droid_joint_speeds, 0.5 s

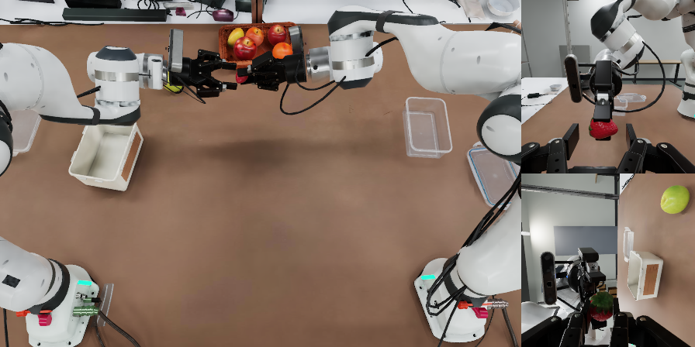R joints 11 26 27 -108 99 130 -44, 502 32 313, -3 98 -17, 0 -17 -99, 28. L joints -28 13 -1 -122 -104 118 137, 501 58 316, 3 -98 -17, -100 -3 1, 61. Camera -156 -3 1145, 41 -1 -91, -1 -100 0

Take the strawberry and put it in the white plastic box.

[0.00, 0.00, 0.00, 0.00, 0.00, 0.00, 0.00, 1.00, -0.02, 0.04, -0.02, 0.04, -0.03, 0.04, 0.00, 0.32]
